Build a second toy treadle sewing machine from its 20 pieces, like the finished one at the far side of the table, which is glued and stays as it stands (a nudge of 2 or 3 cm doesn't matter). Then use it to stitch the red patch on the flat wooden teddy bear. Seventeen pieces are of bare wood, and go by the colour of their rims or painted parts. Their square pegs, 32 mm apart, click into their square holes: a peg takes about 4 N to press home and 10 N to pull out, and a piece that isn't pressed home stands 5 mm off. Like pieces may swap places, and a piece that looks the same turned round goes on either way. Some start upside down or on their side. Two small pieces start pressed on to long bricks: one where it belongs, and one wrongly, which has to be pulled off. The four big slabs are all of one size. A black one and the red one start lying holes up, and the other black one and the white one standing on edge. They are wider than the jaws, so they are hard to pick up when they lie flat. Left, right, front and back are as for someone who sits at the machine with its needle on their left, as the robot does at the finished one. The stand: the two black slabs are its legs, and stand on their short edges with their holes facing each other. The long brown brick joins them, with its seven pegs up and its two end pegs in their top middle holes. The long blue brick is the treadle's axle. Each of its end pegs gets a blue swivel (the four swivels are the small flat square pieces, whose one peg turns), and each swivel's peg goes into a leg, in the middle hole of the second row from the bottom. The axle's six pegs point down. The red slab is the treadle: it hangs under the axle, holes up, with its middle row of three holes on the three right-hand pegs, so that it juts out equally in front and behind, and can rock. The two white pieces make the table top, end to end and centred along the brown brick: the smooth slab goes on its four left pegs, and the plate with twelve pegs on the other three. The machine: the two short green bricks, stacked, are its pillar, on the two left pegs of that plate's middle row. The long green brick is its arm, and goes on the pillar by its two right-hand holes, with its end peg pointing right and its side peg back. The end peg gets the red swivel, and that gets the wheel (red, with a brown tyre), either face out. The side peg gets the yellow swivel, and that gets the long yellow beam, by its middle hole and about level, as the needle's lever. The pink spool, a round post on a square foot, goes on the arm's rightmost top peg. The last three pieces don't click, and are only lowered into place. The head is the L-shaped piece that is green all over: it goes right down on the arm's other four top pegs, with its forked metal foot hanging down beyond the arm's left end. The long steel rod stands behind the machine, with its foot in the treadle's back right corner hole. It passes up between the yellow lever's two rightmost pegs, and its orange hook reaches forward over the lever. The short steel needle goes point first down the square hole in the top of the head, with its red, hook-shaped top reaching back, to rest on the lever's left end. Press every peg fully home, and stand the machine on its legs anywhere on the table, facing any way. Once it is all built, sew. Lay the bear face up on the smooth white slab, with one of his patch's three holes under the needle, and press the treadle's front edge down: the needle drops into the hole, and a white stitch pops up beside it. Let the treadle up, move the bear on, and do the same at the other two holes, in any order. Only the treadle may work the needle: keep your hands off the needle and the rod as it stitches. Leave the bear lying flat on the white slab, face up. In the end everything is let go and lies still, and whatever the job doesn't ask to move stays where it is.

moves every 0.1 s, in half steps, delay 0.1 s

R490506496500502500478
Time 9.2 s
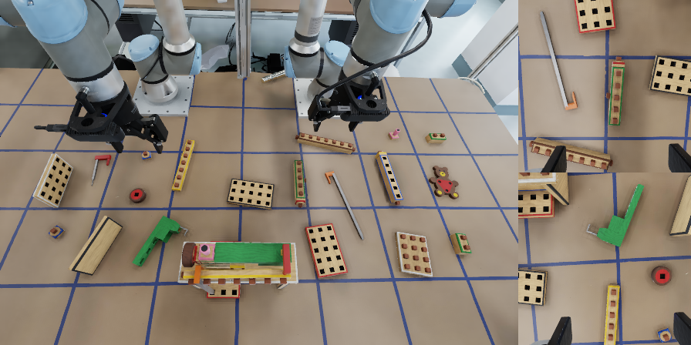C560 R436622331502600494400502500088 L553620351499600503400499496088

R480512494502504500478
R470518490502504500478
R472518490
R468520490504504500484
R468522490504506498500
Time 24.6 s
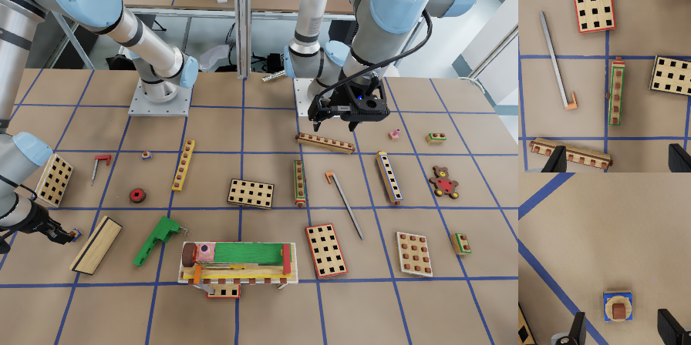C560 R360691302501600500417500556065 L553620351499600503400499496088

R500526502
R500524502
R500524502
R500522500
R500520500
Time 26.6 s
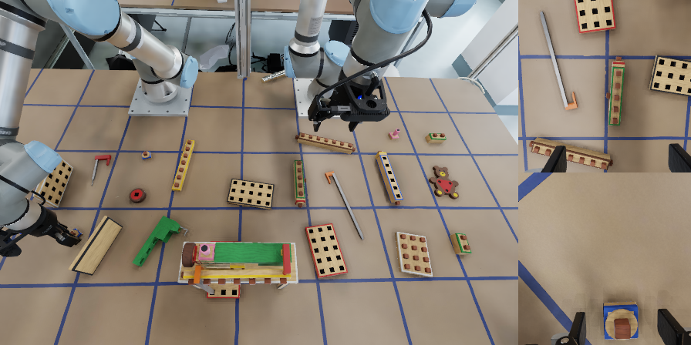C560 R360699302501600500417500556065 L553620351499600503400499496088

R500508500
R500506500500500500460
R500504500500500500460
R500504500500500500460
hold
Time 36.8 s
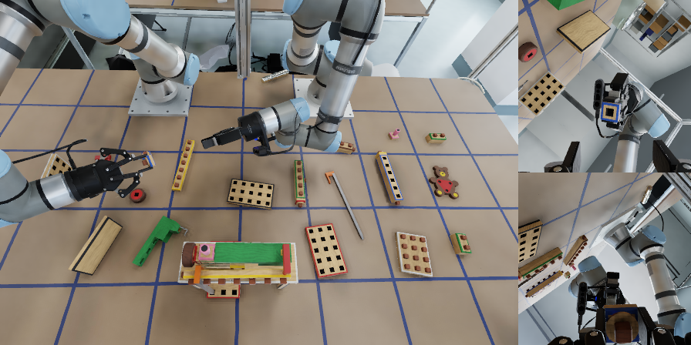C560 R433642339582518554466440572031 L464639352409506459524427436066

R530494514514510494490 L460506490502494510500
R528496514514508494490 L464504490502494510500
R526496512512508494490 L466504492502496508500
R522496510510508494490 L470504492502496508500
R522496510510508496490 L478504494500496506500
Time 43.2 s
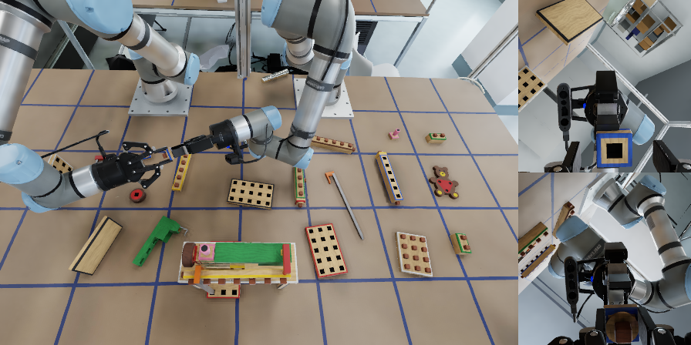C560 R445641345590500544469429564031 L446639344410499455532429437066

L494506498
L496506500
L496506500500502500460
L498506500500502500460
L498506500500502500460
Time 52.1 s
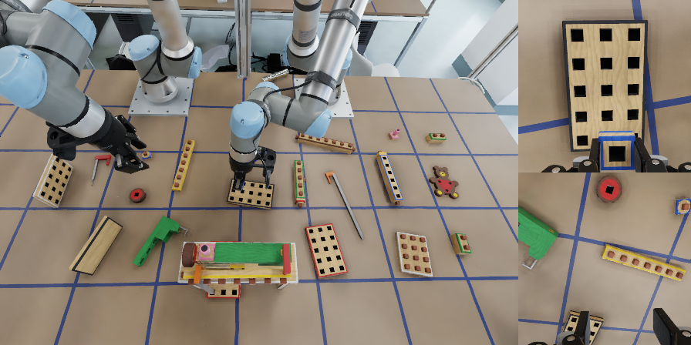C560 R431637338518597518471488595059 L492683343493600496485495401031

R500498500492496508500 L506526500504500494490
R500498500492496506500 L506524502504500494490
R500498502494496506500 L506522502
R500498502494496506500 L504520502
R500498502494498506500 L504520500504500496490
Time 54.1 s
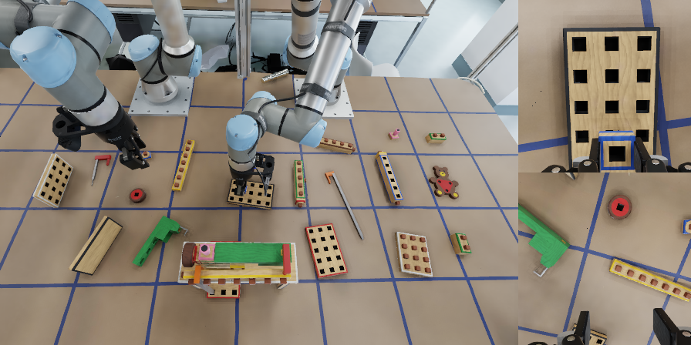C560 R431636338507599507467496594059 L494690343499600500486500401031

R500496500486494514500
R500498500492498508500
hold
hold
hold
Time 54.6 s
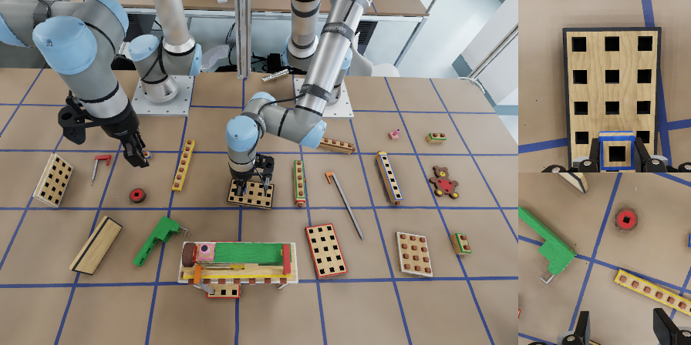C560 R431636338500600500464500593059 L494691343499600500486500401031

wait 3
L500500502
L500502504
L500504504
L500504504
L500504502
hold
L500504502
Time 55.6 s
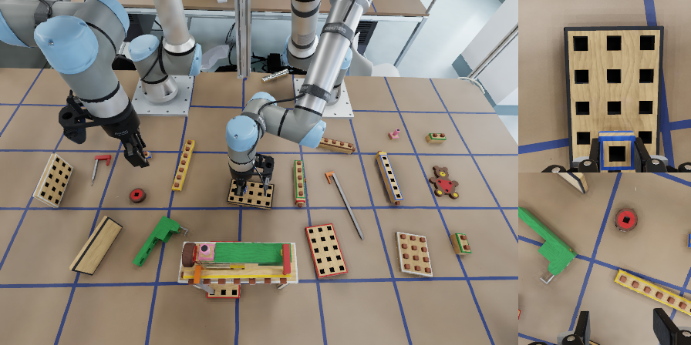C560 R431636338500600500464500593059 L494691343499600500486500401031

L500504500
L500506500
L500506500
L500506502
L500506502
L500506502
L500506500
L500506500
L500506500
L500506500
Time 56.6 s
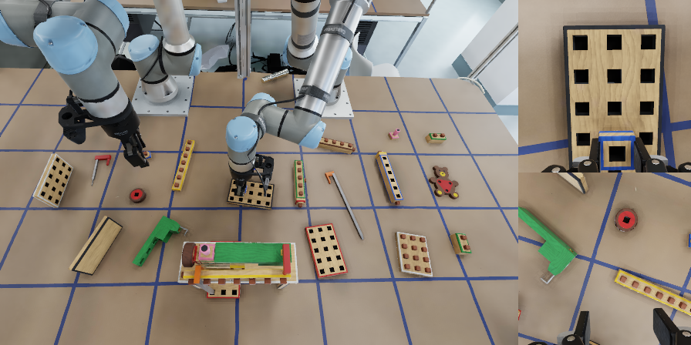C560 R431636338500600500464500593059 L494692343499600500486500401031

L500506500
L500506500
L500506500
L500504500
hold
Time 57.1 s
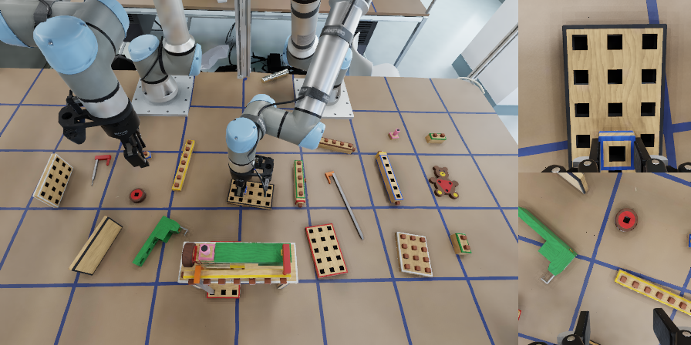C560 R431636338500600500464500593059 L494693343499600500486500401031

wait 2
L500502500
L500504500
L500504500
L500506500
L500506500
L500508500
L500508502
L500508502
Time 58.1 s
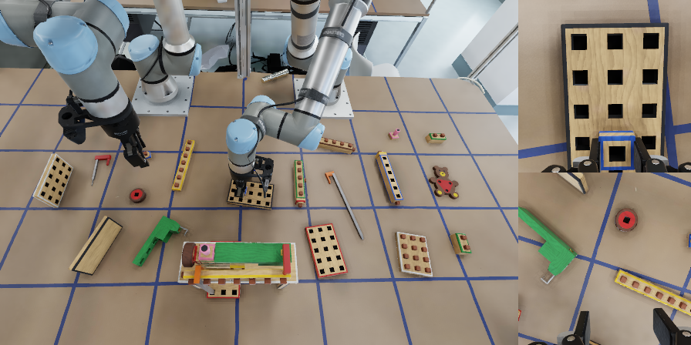C560 R431636338500600500464500593059 L494694343499600500486500401031

L500508502
L500506502
L500504500
hold
hold
L500502500500500500528
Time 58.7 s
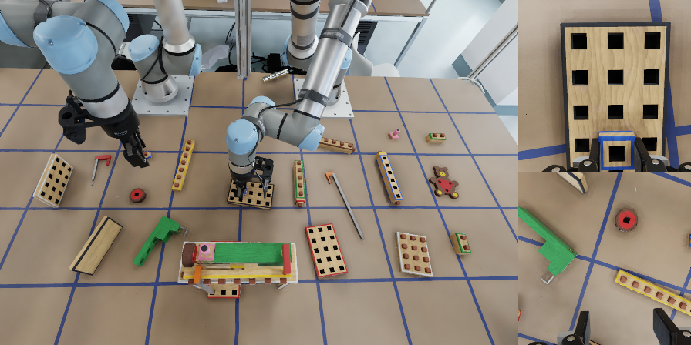C560 R431636338500600500464500593059 L494695343499600500486500401031

L500502500500500500528
L500502500500500500528
L502502500500500500528
L502502500500500500523
L500500500500500500508
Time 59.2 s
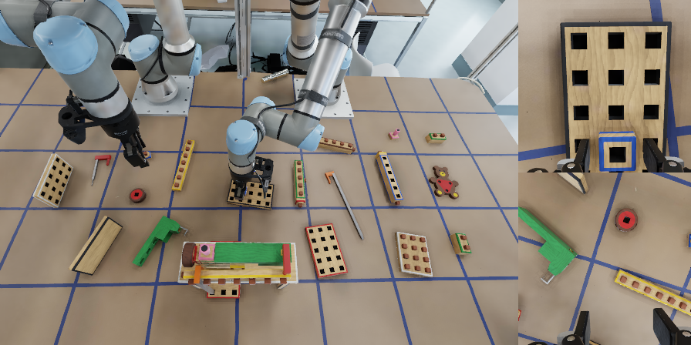C560 R431636338500600500464500593059 L494695343499600500486500401059

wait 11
L502480500
L502460500
L516432504500504502500
L532408508500510504500
L542420510498512504508
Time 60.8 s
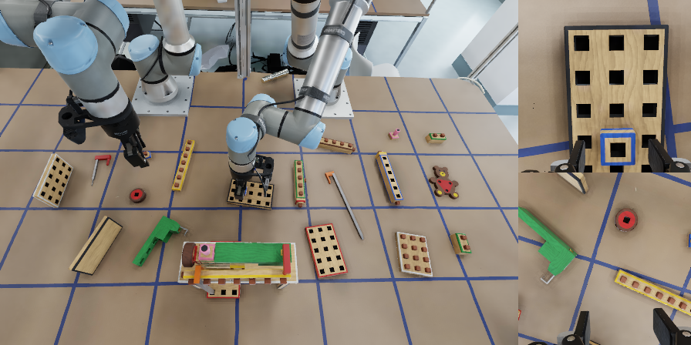C560 R431636338500600500464500593059 L495690344499600500485500401059

L548438512498514504508
L548460514498514504508
L548474514498514504508
L548482514498514506500
L548486514498514506500
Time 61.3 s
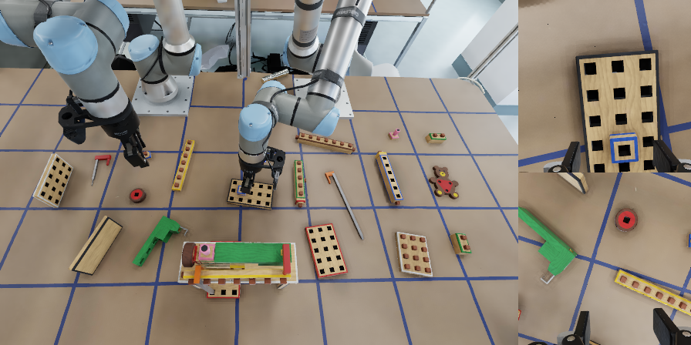C560 R431636338500600500464500593059 L502683345497600500478499402066

L548488512496514506500
L540490510498510504500
L540492510496510504500
L540492510496510504500
L544494512496512504500
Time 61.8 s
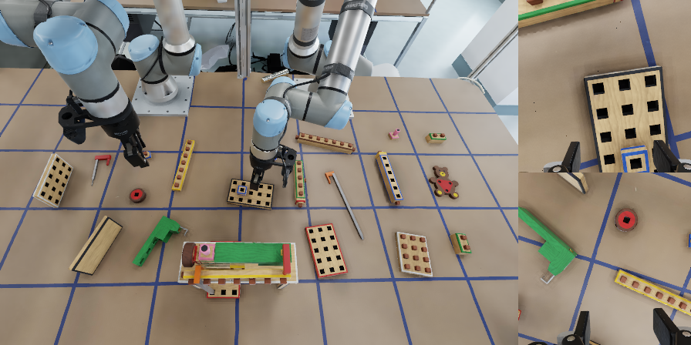C560 R431636338500600500464500593059 L509681347494600499472497404066

L546494512496514504500
L548496514496514504500
L548496514496514504500
L548496514496514504500
L540496510496512504500
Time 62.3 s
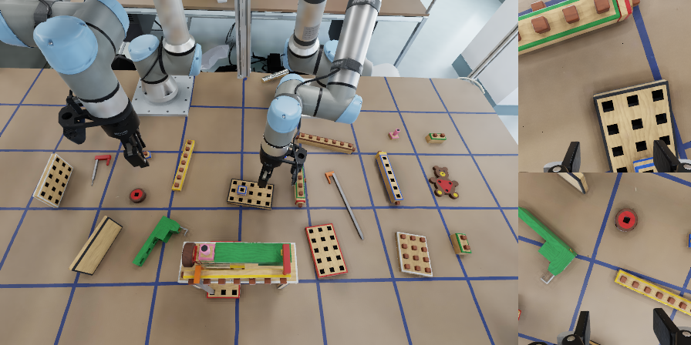C560 R431636338500600500464500593059 L515681349492600498465495406066

L540496510496512504500
L542496510494512504500
L544496512494512504500
L546496512494512504500
L546496512494512504500
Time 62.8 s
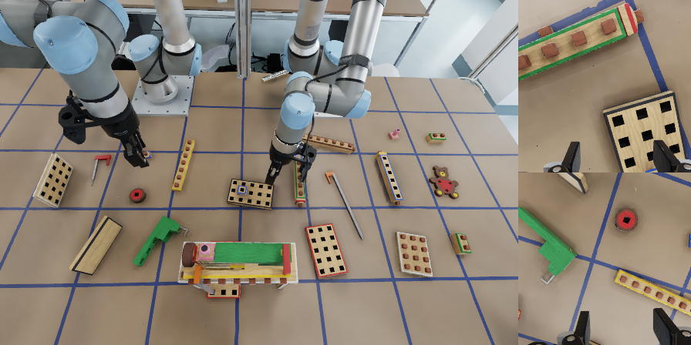C560 R431636338500600500464500593059 L521681350490599496460493409066

L548496512494512504500
L548498512494512502500
L542498512494512502500
L542498512494512502500
L542498512494512502500
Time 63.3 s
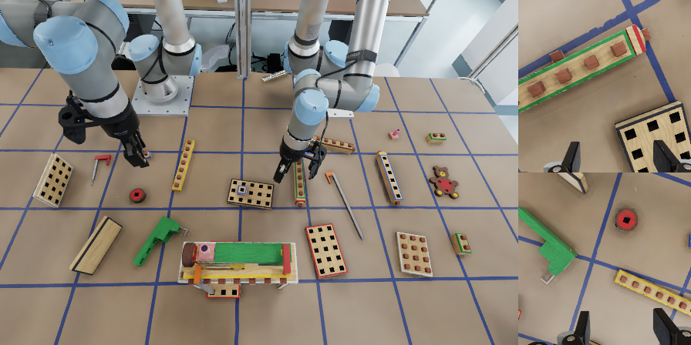C560 R431636338500600500464500593059 L528680352488599494455489411066

L544496512494512502500
L546496512494512502500
L546496512494512502500
L548496512492514502500
L548496512492514502500
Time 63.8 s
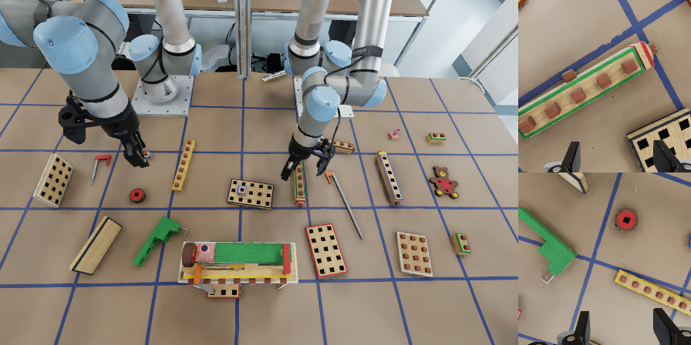C560 R431636338500600500464500593059 L535680354486599492449486415066

L540498510494512502500
L540498512494512502500
L540498512492512502500
L544498512492512500500
L546496512492512500500
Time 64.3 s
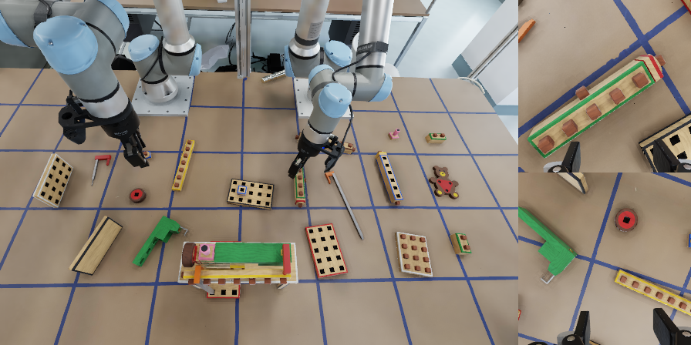C560 R431636338500600500464500593059 L542680356485598490443483419066

L548496512492512500500
L548496512492512500500
L548498512492514500500
L540498512492512500500
L540498512492512500500
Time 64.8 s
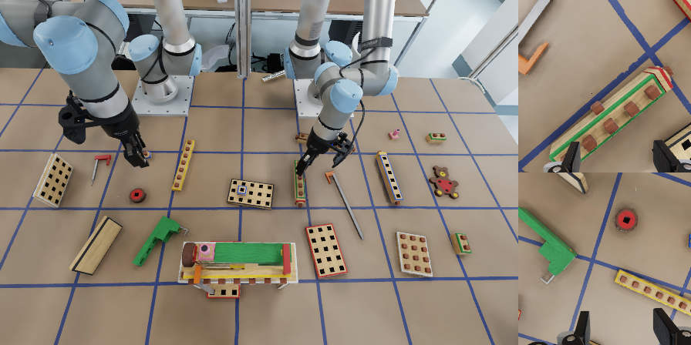C560 R431636338500600500464500593059 L548680357484598487439480424066

L542498512492512500500
L544498512492512500500
L546496512492512498500
L548496512490512498500
L548496512490512498500
